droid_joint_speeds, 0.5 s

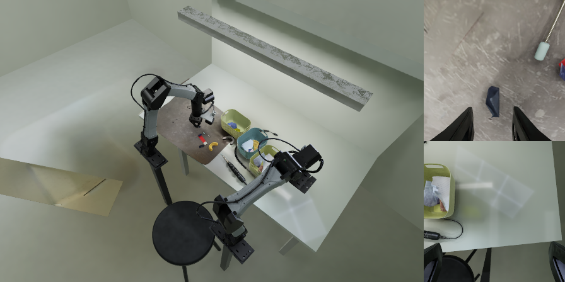R joints -12 77 99 -83 -6 -12, 279 -351 317, 49 0 -87, 2 -100 1, 98. L joints -6 105 67 -52 0 52, 315 276 31, 0 1 -100, -86 -52 0, 37. Camera -263 -464 1207, 39 41 -82, 73 -68 0

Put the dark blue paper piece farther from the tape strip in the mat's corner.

[0.00, 0.00, 0.00, 0.00, 0.00, 0.00, 0.00, 0.00, 0.06, -0.07, 0.13, 0.00, 0.00, 0.63]
